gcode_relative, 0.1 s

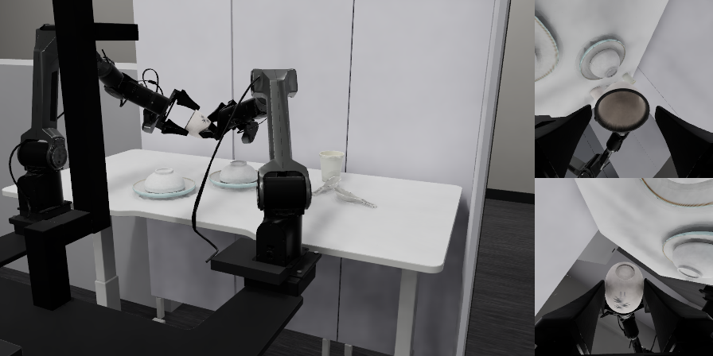R 437 120 172, 18 91 -38, -82 -8 -57, 59. L 422 173 191, 44 -77 -46, 80 11 59, 96. Camera -818 -645 426, 88 40 -27, 42 -91 1

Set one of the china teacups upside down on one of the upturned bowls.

T1 G91 G1 X-0.6 Y0.4 Z-0.8 A0.0 B-0.1 C0.1 S45.9
T2 G91 G1 X-0.5 Y-0.5 Z1.1 A-0.1 B-0.1 C-0.2 S97.8
